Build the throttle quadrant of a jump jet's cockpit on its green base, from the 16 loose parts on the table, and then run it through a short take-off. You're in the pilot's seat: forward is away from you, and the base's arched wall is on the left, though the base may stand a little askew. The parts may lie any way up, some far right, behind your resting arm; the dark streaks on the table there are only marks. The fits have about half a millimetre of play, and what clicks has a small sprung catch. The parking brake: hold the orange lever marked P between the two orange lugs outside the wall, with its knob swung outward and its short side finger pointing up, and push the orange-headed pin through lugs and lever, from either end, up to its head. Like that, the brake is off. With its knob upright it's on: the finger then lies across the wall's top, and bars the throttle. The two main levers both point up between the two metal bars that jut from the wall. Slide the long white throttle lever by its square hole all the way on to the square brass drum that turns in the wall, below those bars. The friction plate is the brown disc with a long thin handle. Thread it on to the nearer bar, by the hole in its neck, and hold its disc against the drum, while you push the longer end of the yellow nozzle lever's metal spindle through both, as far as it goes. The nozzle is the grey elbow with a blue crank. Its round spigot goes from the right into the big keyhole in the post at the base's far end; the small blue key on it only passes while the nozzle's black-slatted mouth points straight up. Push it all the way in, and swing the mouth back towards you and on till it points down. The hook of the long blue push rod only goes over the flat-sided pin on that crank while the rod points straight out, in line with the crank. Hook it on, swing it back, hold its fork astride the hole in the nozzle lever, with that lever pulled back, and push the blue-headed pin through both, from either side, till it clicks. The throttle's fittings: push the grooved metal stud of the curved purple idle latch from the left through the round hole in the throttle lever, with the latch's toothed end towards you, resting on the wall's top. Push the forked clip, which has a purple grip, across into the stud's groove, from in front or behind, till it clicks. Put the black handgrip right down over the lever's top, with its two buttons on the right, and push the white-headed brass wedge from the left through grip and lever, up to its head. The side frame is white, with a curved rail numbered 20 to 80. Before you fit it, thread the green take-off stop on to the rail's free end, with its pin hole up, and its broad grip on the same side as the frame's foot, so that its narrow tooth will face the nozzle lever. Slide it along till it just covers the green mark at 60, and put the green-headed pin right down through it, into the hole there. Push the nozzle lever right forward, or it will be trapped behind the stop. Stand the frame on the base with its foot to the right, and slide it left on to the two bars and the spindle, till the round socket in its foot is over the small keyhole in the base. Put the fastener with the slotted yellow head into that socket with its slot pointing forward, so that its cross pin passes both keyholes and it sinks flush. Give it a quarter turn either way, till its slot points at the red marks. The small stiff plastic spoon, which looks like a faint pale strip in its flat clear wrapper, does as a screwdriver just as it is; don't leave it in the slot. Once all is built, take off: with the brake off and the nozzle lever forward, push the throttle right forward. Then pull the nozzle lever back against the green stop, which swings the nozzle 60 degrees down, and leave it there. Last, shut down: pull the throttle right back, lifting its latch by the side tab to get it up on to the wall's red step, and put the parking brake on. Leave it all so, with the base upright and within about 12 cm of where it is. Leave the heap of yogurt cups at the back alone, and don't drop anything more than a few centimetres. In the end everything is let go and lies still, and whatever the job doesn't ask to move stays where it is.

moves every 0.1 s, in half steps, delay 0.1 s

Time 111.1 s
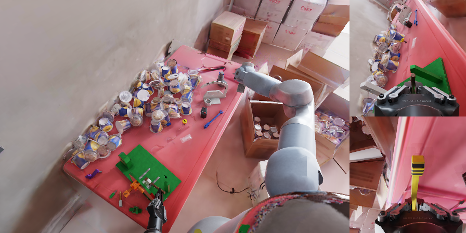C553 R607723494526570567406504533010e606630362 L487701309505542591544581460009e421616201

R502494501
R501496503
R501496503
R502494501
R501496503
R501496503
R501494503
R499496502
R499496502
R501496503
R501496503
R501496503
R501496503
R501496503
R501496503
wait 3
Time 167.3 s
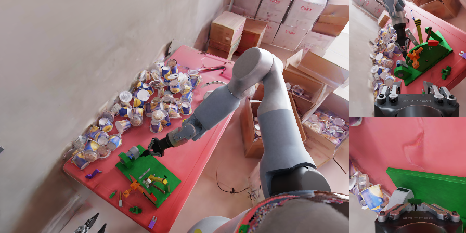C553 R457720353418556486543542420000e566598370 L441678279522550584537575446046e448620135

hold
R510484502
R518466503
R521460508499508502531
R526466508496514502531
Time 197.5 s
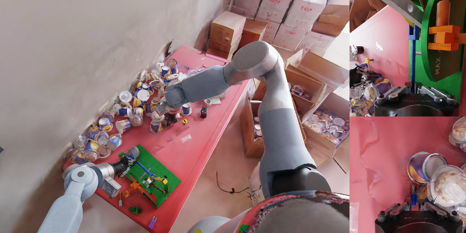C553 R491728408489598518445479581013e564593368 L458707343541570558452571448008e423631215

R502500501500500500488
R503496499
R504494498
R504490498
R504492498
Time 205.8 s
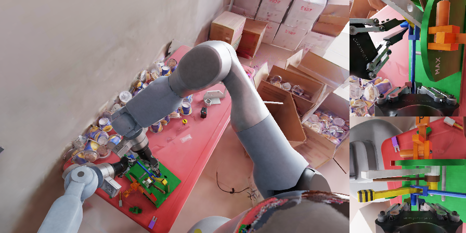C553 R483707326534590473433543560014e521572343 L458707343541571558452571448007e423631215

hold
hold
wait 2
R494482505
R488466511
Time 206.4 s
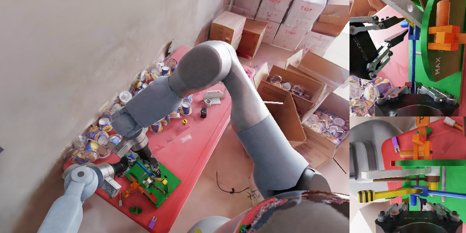C553 R483706326534590472433544560020e521571343 L458707343541571558452571448007e423631215

R483460517
R484462516
R492478512
R497492508
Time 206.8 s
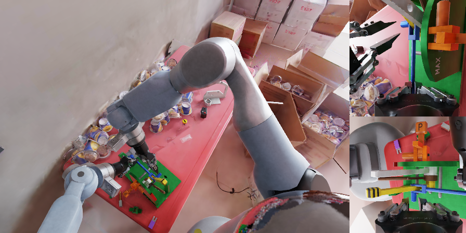C553 R480700328533590472433543560020e522569341 L458707343541571558452571448007e423631215

hold
hold
hold
hold
hold
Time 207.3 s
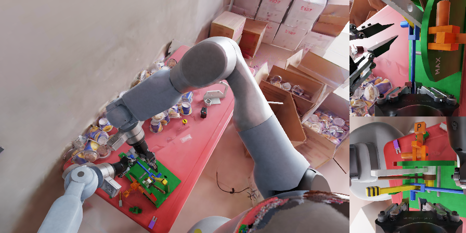C553 R480699329534590473433543560020e523569341 L458707343541571558452571448007e423631215

hold
L500500500500500500514
L500500500500500500512
L500500500500500500509
hold
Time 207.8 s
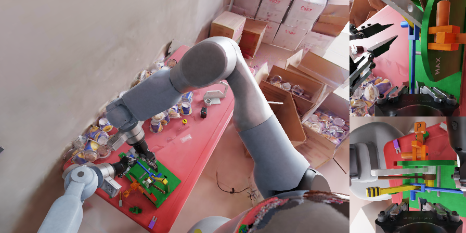C553 R480699329534590473433543560020e523569341 L458707343541571558452571448017e423631215

hold
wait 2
L492486490
L484472477
L479466474
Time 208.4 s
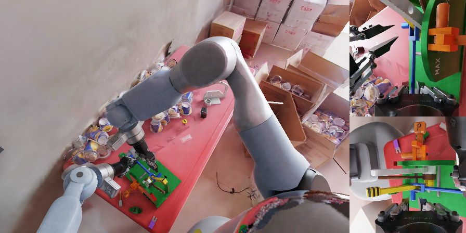C553 R480699329534590473433543560020e523569341 L457705340542570558452571448017e423630213

L483468479
L492482487
L496494495
hold
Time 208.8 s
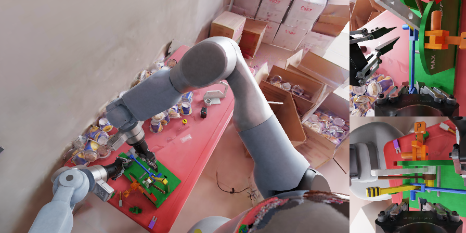C553 R480699329534590473433543560020e524568342 L455701338541570558452571448017e422627210

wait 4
R510492517500500507500
R521486536499498516500
R534474563498496535500 L502478497500500500483
R542468576495494550500 L506456495500500500483
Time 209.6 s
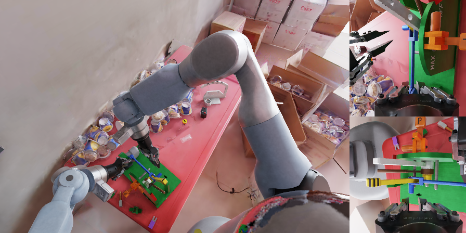C553 R483697337522594473426534558020e539566346 L455700337542571557452570448011e422625209

R551462577492494560500 L514420487500498500490
R551462574492492568500 L520400478e495436472
R548460572492492568500 L536390459499498502500e498430457
R545460572492492568500 L547398443496498502500
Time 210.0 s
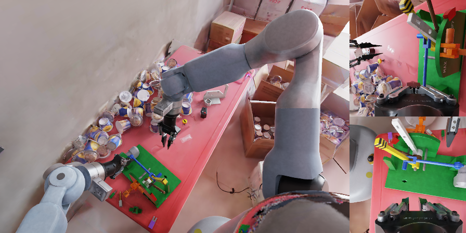C553 R492689354479593469414498551020e579569354 L459682332541571557454570445000e421617203

R538464568493494556500 L566418426494498501500
R533468564494498544500 L575436416493496503500
R523474555497500529500e576562489 L578470413493496503500
R516482543497500518500e541538494 L574492418494498501500
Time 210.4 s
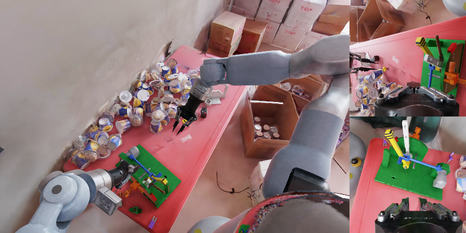C553 R499682367452580464417472548020e608583354 L472669316538574555456567440000e422608191

R507488522500500510500 L557518435496498499500e503514461
R502498511 L542530454496498499500e500522476
L524542475
L509546494
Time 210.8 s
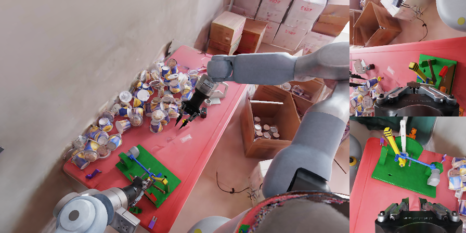C553 R500681370449578464418469548020e612586353 L480674306537576554456565438000e422610185

L501546498
L501540498
L502522501
L502508501
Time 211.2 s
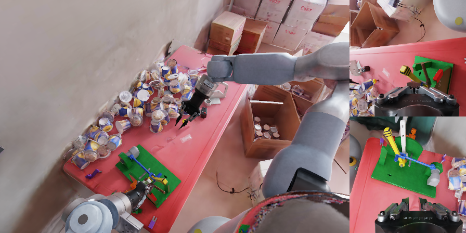C553 R500681369449578464418469548020e612587353 L481681306537576553456565438000e422613185

hold
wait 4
L489496509
L480490518
L475486519
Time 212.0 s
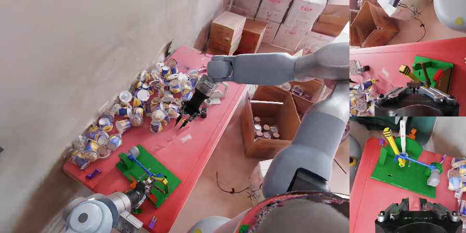C553 R500681369449578464418468548020e612587353 L479681308537576553457565437000e422613186

L477484516
L488482496
L496480481
L500486483
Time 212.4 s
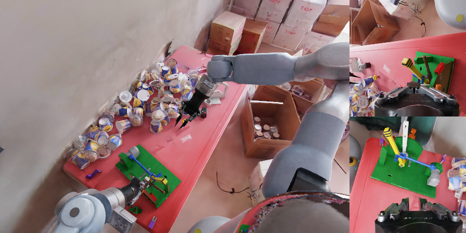C553 R500681369449578464418468548020e612587353 L476678308537576554457565437000e422612186

L503494492
hold
hold
hold
R498494506520498499515 L500478500
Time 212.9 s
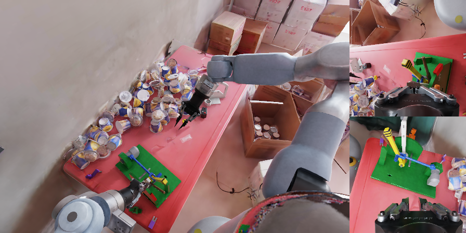C553 R500681369449578464418468548020e612585352 L476677307537576554457565437000e422611183

R496490512542496500515 L500460500
R487482505556488500511 L479452488502492501500
R480486498563484500500 L458458473502486501500
R468488490565478501500 L429484448502478501500
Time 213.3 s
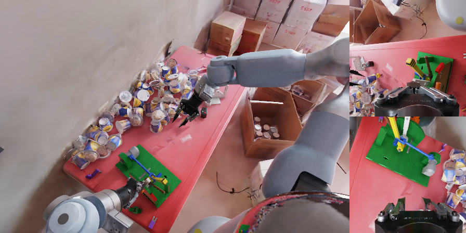C553 R497679374450586494416453528034e613577347 L473669304535576555460565435000e424609176

R465490483563472500500 L409508432500472500500
R459492479559466502500 L400532419498470499500
R456496479558462501500 L400544419500472500500
R454502478553458500500 L416544427500478500500e545536414
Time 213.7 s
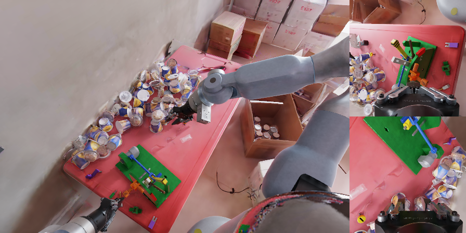C553 R489676373446581523416449484034e609570345 L453673289522576562474566429000e431612157

R451502476552456499500 L428538438498484499500e540530435
R448506476547452499500 L449522457498490499500
R445508474544448496500 L458512469500492500500
R443510480541446494500 L481506485
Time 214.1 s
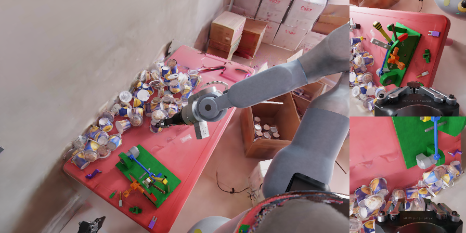C553 R477676368436571530430463438034e599566348 L442678279517576563479565427000e438616146

R440510478539444493500 L492504494
R435512482535442492500
R432514479531442490500
R427516483529442486500
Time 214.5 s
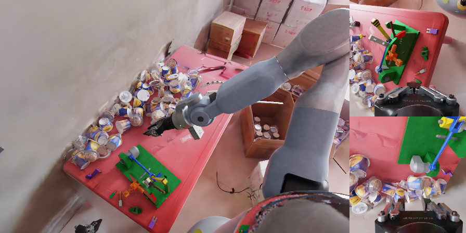C553 R464678362429568518464487408034e583562350 L441678278516576563480565427000e439616145

R423518478526438484500
R413522478523438482500e387496502
R407526477522440479500e373502497
R391534471517442475500
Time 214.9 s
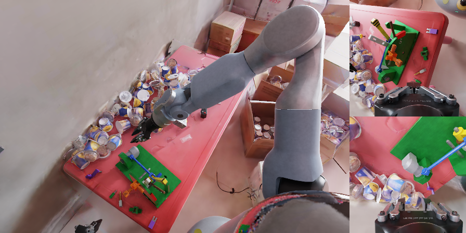C553 R448684354436577498510505401034e559561349 L440679278516576563480565427000e439616145

R383542465512444472500
R380550466508452471500
R379556467505462472500
R388560469501474474500
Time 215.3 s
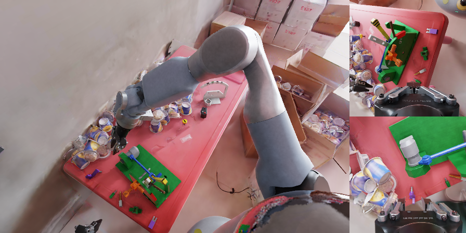C553 R428695343460590481546502411034e527570343 L440679278516576563480565427000e439616145

R398562471500482476500
R415564475499486480500e399620477
R419562476497490483500e418630477
R437556478495498489500
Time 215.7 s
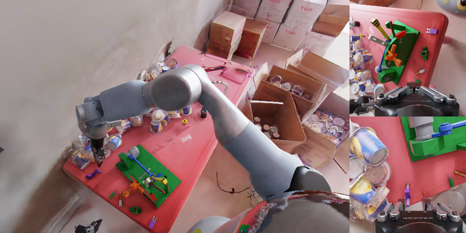C553 R413709336480595475556490418034e504589336 L440679278516576563480565427000e439616145

R448550484499498494500
R473544496
R488540504
R497520505e502526511
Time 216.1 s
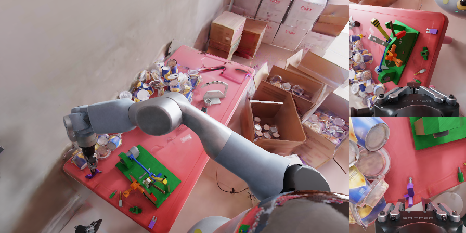C553 R407719334483595474556488418034e496604332 L440679278516576563480565427000e439616145

R496506502e505516511
R492496497
R496498499
hold
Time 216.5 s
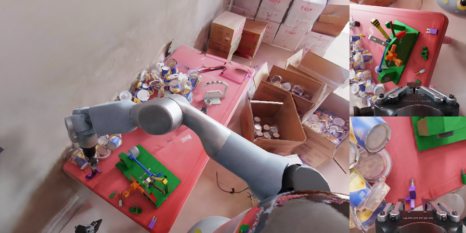C553 R407720334483595474556488418034e496607334 L440679278516576563480565427000e439616145

hold
R497504501
R498508499
R498510496
R498508496
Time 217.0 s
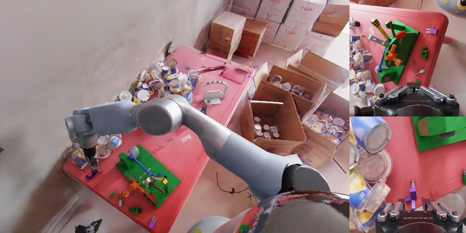C553 R407721334483595475556488418034e496608334 L440679278516576563480565427000e439616145

R496508495e505516511
R496508495e506518512
R496508492
R497508498
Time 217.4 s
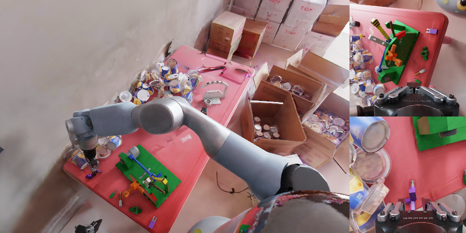C553 R407722333483595475556488418034e497610335 L440679278516576563480565427000e439616145

R497508498
R497508498
R496508495
R496508495e504514508
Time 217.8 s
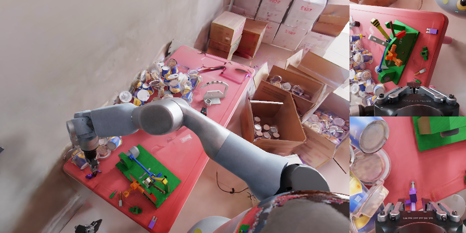C553 R407724333483595475556488418034e497611335 L440679278516576563480565427000e439616145

R495504497500500500466e504512508
R496500495499502502466
R497498501500502500477
R501498498500500500487
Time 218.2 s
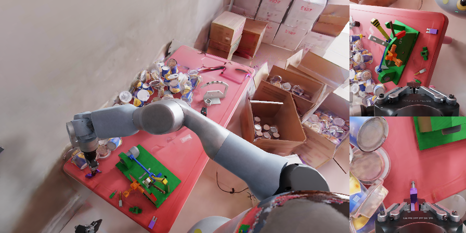C553 R406725333483595475556488418014e497613336 L440679278516576563480565427000e439616145

R498498499500500500487
R498498499500500500487
R497494501
R498492499
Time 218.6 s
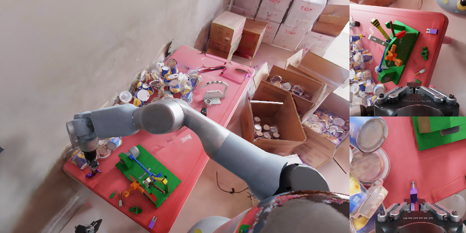C553 R406725333483595475555488418014e497612336 L440679278516576563480565427000e439616145

R498488499
R498488499
R497492501
R497492501
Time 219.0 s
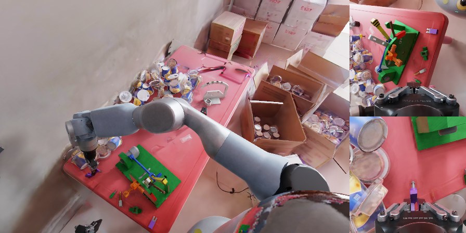C553 R406723333483595475556488418014e498612336 L440679278516576563480565427000e439616145

R498488499e508500510
R498486499e509500511
R496488495
R499494494
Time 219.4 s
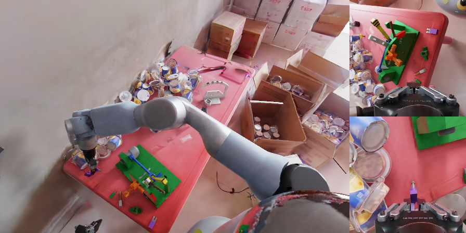C553 R406721333483595475555488418014e498611338 L440679278516576563480565427000e439616145

R498496499
hold
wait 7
R509480504
R519460511
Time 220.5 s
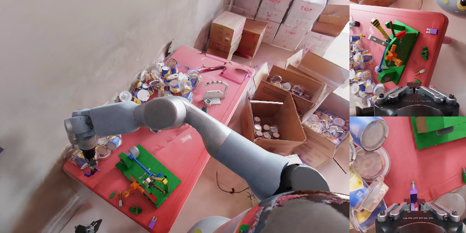C553 R407720333483595475556488418014e500608339 L440679278516576563480565427000e439616145

R537444513
R553438508
R566440497491508499490 L515494513505506511536
R570444490483518496490 L531488526507512522536
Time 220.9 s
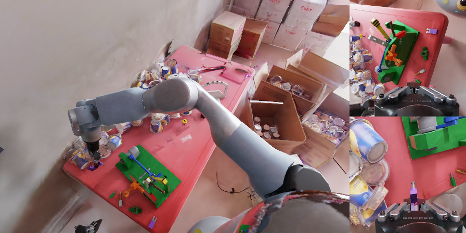C553 R416707335482595474553487416014e510597346 L440679279514576564477565428007e439616145

R591444488474530492490 L558476540514526536529
R606436481467538492490e608432548 L567464551521536551510
R617438479464542492490e621428543 L572462550521540554500
R626444480467540492490 L572464547521544554500
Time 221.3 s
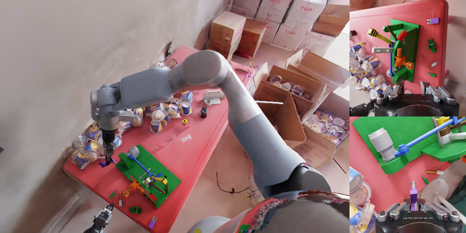C553 R434694333476588459528466410014e531586356 L451674288504571571441559445035e436616149

R632450475467538492490 L564468544521546554500
R629452468467536492490e641456518 L564472542517548553500
R628454462469532493490e635452499 L561474538514548551500
R629456468474530492490 L557474537515550549500e480508535
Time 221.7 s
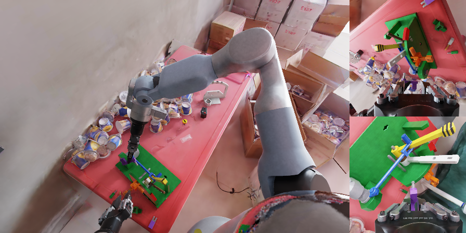C553 R459682329467578447502444417014e561579361 L461668298503562579408533478035e432616156

R628458467477526494490 L551476535512550550500e481506538
R624460462481522496490e644482471 L549478534510550548500
R606466464485516497490e610466457 L548476536509550550500
R591472471488512496490 L541478536508550552500
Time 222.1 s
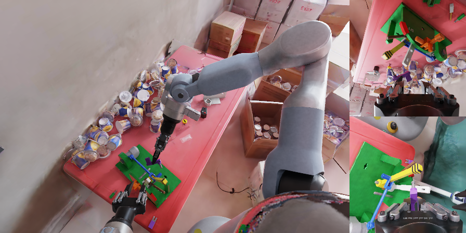C553 R483675324461572443486434426014e587574358 L470663305511558581401496516035e428614165

R564480478491508499490 L542482534504550551500
R544486482494506501490e530468467 L538486533501548552500e485426570
R523492492e493456471 L538488533500550553500e492404578
R511500498 L533492533497548557500
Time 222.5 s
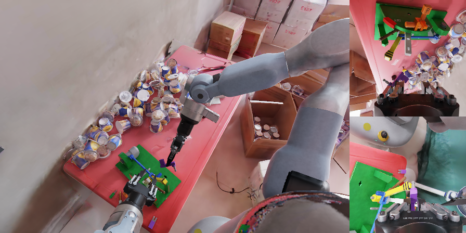C553 R492671321458569442483431430014e596568351 L479660312518563576423461551035e425603179

R503504499 L532498532496546555500
Re464464485 L533504530496544555500
Re452452479 L523514523496532541500e529406574
R506504499 L517522517497522529500e532418559
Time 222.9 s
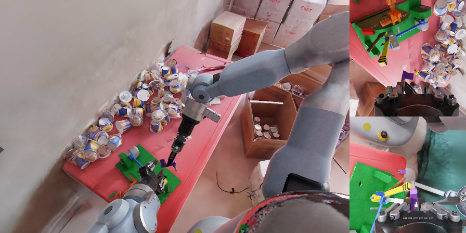C553 R492671321458570442483431429014e592562348 L486660319516571568460441570035e426588195

R504504498 L500532507497510518500
Re458468483 L501536503
Re458468483 L500524500
R506506499 L504508498e503492502
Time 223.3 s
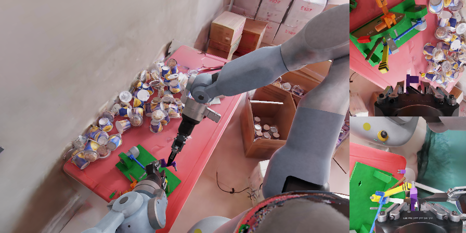C553 R492671321458570442483431429014e587558345 L486666320513573567468440573035e429581201

R504504498 Le506488499
hold
hold
hold
